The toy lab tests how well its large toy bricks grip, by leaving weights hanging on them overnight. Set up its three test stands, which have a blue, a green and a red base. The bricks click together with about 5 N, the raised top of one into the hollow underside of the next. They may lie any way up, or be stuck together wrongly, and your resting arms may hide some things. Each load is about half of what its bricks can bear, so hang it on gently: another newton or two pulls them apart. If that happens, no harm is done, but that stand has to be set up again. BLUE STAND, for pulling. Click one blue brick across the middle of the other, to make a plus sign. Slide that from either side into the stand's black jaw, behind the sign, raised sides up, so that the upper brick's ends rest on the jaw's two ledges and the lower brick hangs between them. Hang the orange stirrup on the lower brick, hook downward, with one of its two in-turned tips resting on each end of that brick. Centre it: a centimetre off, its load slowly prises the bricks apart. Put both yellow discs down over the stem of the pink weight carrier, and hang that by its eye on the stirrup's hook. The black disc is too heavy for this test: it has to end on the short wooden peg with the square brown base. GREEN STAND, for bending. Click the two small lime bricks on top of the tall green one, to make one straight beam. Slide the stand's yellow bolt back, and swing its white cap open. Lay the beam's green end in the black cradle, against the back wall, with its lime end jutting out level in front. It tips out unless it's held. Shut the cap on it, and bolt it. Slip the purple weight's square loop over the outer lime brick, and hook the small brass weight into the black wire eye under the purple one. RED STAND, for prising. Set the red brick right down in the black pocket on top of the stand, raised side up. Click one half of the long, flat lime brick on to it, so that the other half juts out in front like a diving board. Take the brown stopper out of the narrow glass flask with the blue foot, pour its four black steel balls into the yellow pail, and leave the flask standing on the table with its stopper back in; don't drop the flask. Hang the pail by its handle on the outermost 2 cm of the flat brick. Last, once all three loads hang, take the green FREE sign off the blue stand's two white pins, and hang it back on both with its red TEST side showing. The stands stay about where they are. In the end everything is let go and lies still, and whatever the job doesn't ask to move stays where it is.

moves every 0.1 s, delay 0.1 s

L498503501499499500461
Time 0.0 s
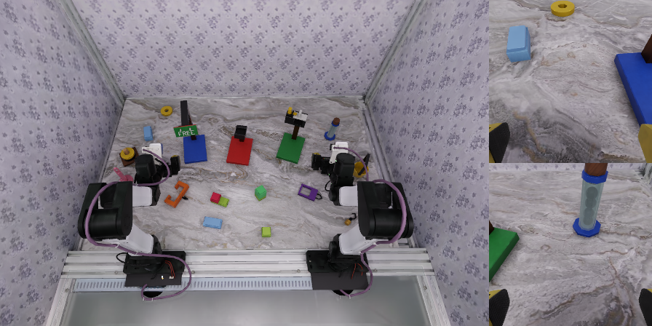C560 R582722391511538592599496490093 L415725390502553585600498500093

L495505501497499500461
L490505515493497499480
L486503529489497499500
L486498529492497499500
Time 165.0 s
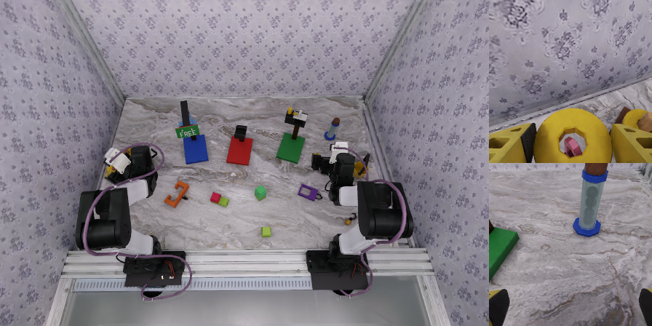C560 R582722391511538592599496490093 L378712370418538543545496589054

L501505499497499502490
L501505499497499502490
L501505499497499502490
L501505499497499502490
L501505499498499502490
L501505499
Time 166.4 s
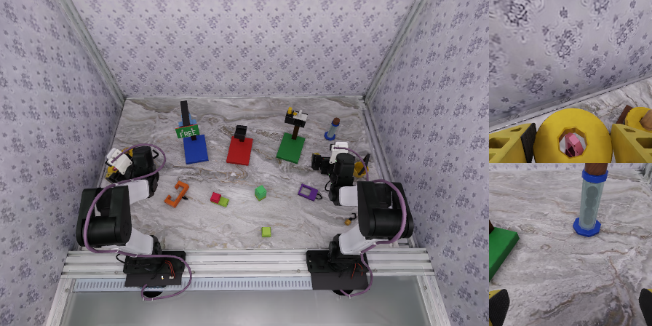C560 R582722391511538592599496490093 L378713370417537542544498590054

L500507499
L500509499
L500506499
L500502501
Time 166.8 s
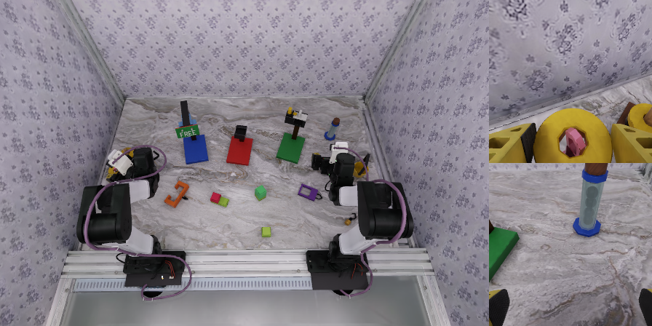C560 R582722391511538592599496490093 L378715369417537541544499590054

hold
hold
hold
L500503500
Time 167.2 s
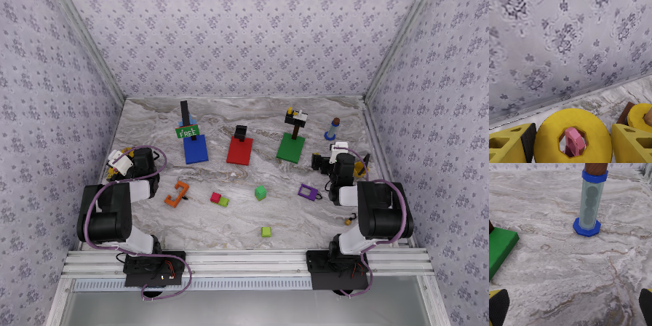C560 R582722391511538592599496490093 L378715369417537542544499590054

L500506500
L501506500500499500490
L501507500
L501507500
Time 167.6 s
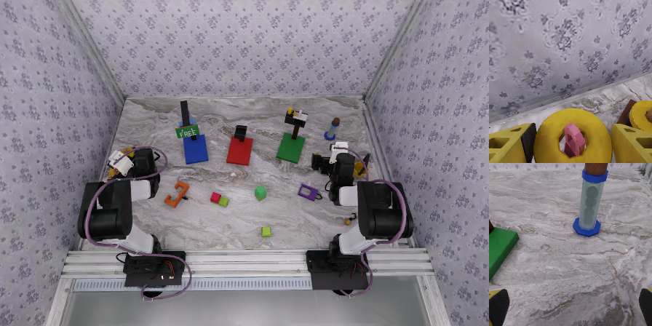C560 R582722391511538592599496490093 L378717369417537541544500590054

L500506500
L500507499502499501490
L500507500
L500507500
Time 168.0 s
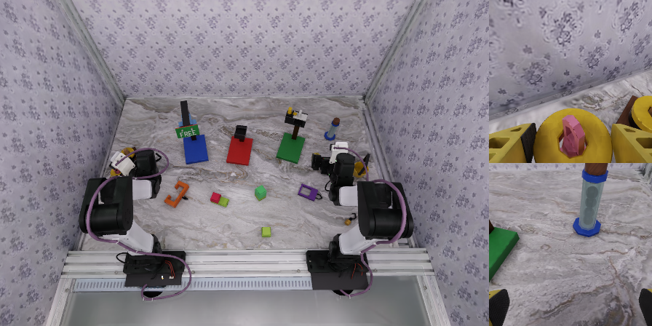C560 R582722391511538592599496490093 L378720369416537541544501590054

L500506500
L500505500
L500506500
L500507500
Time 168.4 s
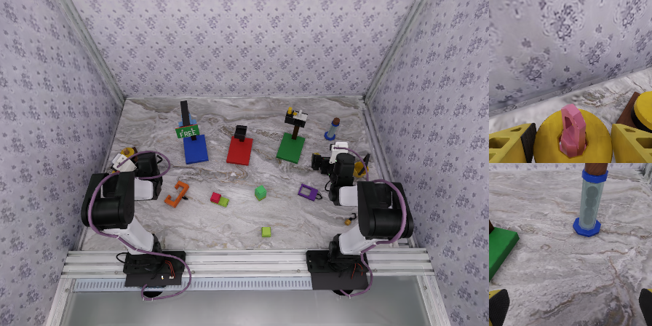C560 R582722391511538592599496490093 L378722369416536541544500590054

L500507500
L500507500
L500507500
L500507500
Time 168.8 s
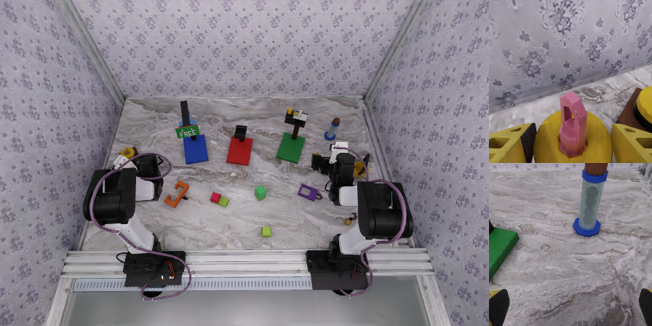C560 R582722391511538592599496490093 L378724369416536541544500590054

L500507499
L500507499
L500508500
L500507500
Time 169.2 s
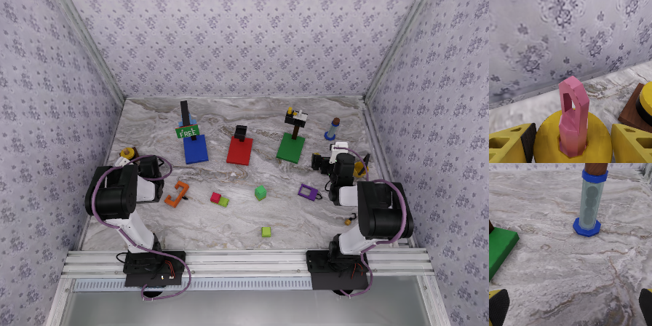C560 R582722391511538592599496490093 L378726369416536541544500590054

L500507500
L500507500
L500507500
L500508499
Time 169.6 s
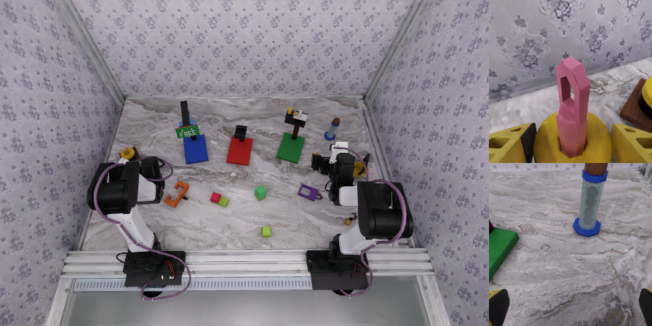C560 R582722391511538592599496490093 L378729369416536541544500590054

L500508499
L500507499
L500507499
L500507500
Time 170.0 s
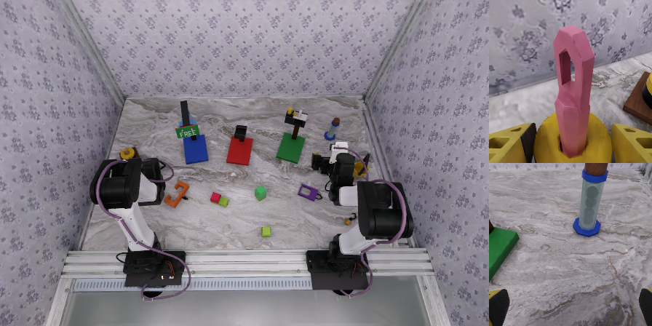C560 R582722391511538592599496490093 L378732369416536541544500590054

L500506499
L500506499
L500507499
L500506499
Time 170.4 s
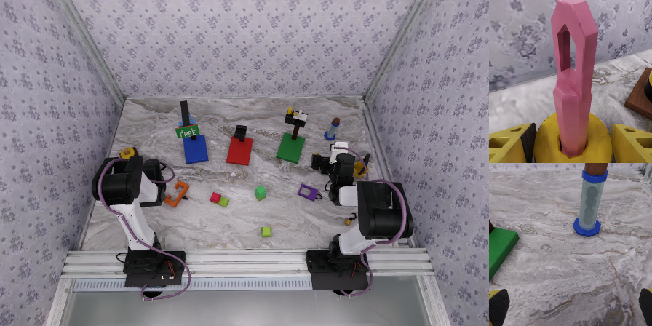C560 R582722391511538592599496490093 L378734369416536541544500590054

L500504499
hold
hold
hold
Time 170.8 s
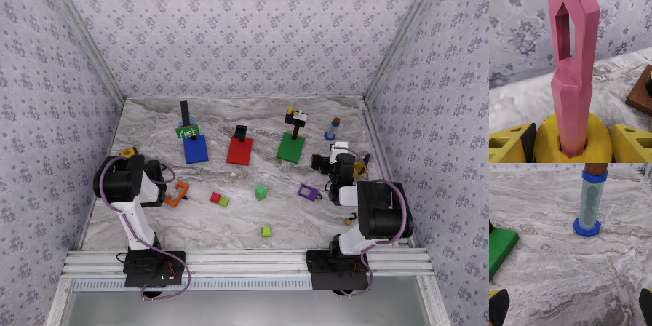C560 R582722391511538592599496490093 L378734369416536541544500590054

hold
L500503497497500500526
L500506496495500500526
L500506495495500499517
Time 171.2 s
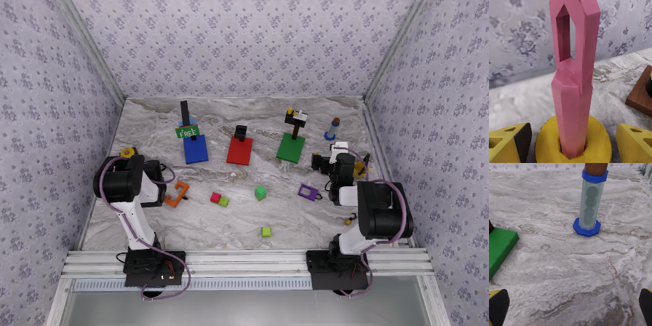C560 R582722391511538592599496490093 L378734369416536541543500590078

L500507495495499499500
L500507495495500499500
L500507496495500499500
L500504498498500499500
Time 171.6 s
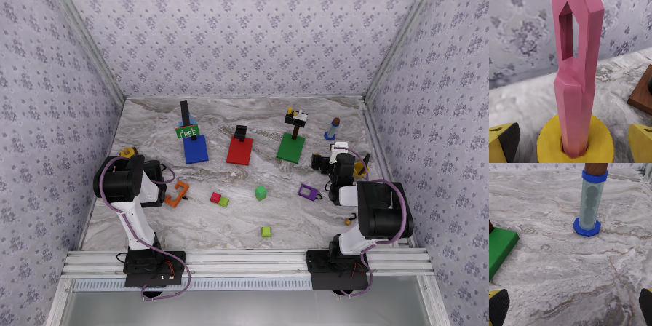C560 R582722391511538592599496490093 L378734369416536540543500590078

L500501501500500499500
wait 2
L500499500501499499500
L501498499502499498500
L510495495
L519492491
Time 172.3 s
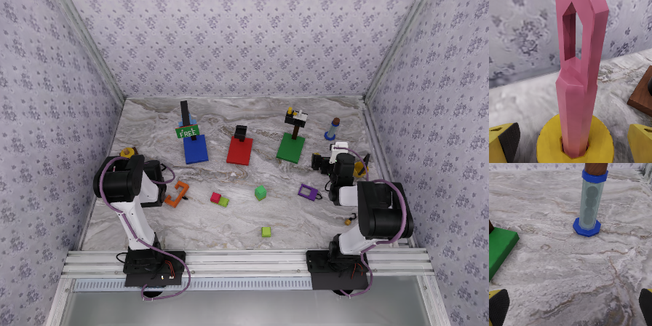C560 R582722391511538592599496490093 L379735369416536540543499590078

L524489488
L522489485
L512491490499497499500
L504493496499497500500
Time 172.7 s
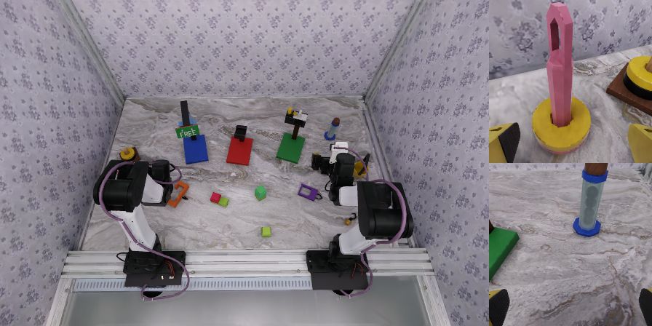C560 R582722391511538592599496490093 L386731369417535544545495589078

L505493497499497500500
L510490498
L514486499500499499500
L513484498500499498500
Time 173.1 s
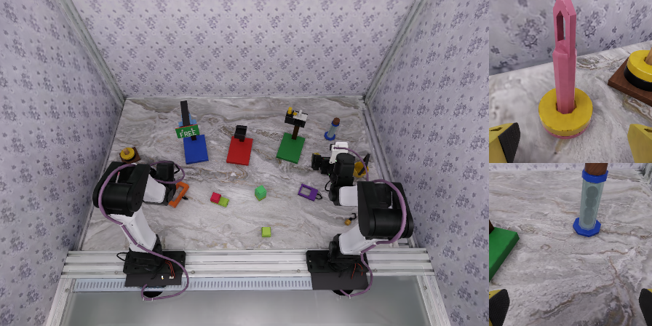C560 R582722391511538592599496490093 L390730367417536543544496590078

L508490500499500496500
L506497501498502495500
L506496502497503494500
L508491504497505493500
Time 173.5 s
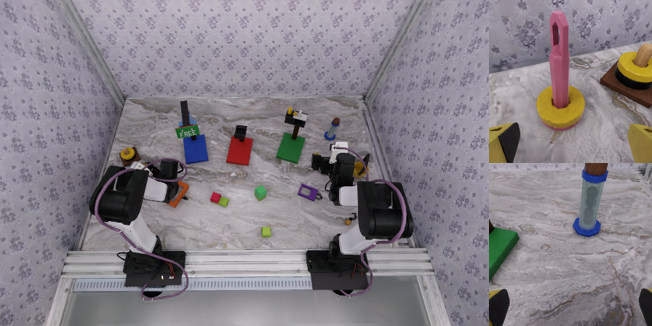C560 R582722391511538592599496490093 L392729367418538543544495589078

L506483506495506492500
L503478508493507491500
L502479510492508491500
L503482511491508492500
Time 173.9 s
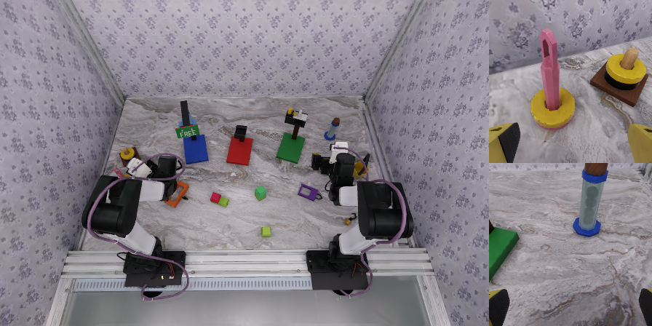C560 R582722391511538592599496490093 L394722369423543547549491587078

L503491513489508494500
L503497516488507495500
L501496526492506495500
L500495533496504496500
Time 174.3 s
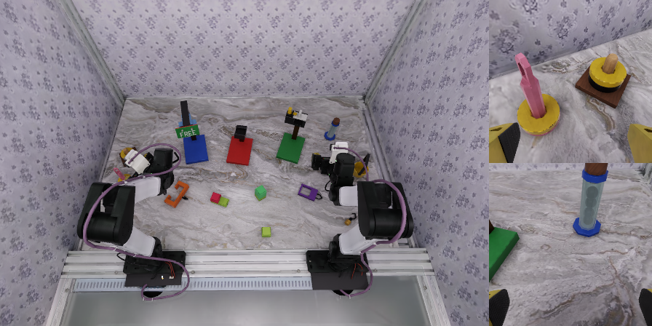C560 R582722391511538592599496490093 L395719374428549549553493585078

L500498526497504497500
L499501524496503498500
L497501524497502498500
L496500528498502498500
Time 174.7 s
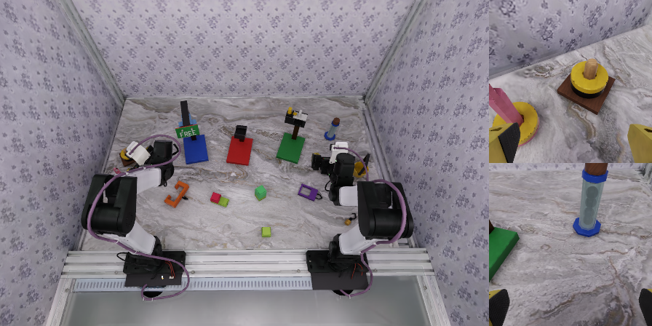C560 R582722391511538592599496490093 L395719382429550549554494584078

L493503523498502499500
L492505516497501499500
L491505513
L493503513498501499500
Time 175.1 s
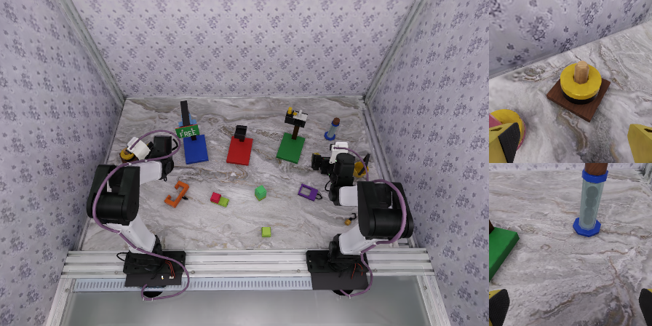C560 R582722391511538592599496490093 L393722385429552547554497584078

L495499512
L495498514500502500500
L493498514
L492499515501502501500
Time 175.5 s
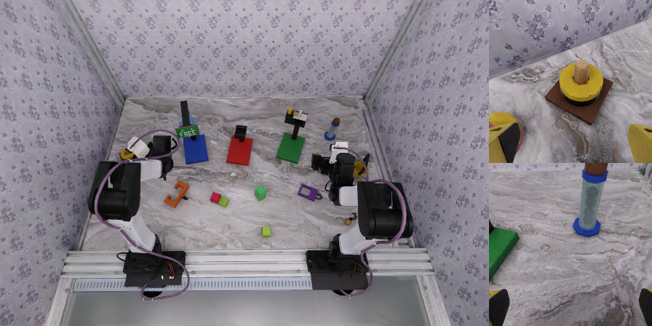C560 R582722391511538592599496490093 L392723387428552546554499584078

L493498514
L495496513
L497495511
L497495510
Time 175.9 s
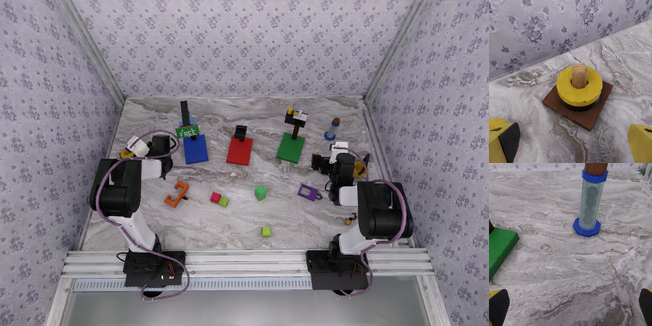C560 R582722391511538592599496490093 L391724388428551547554500584078

L497496509
L497496509
L497496509
L497496508
L497496508
L497496508
L497496508
L497496508
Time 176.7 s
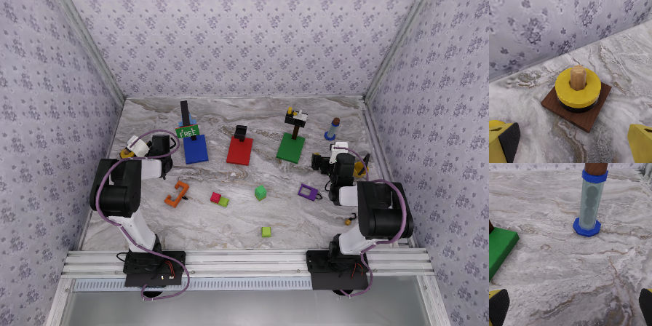C560 R582722391511538592599496490093 L390724388428550547554499584078

L498497507
L500500505
L500502502
L500502500
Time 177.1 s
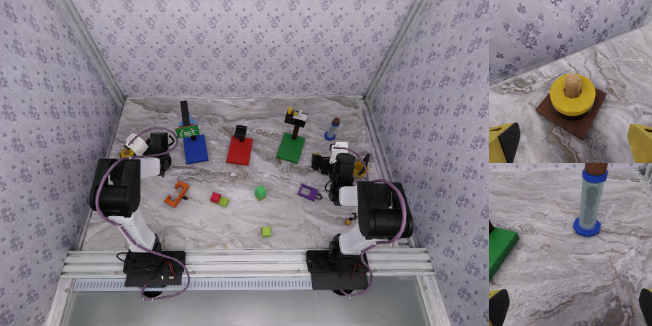C560 R582722391511538592599496490093 L390723390429551548555498583078

hold
hold
hold
L491505504
L483510508
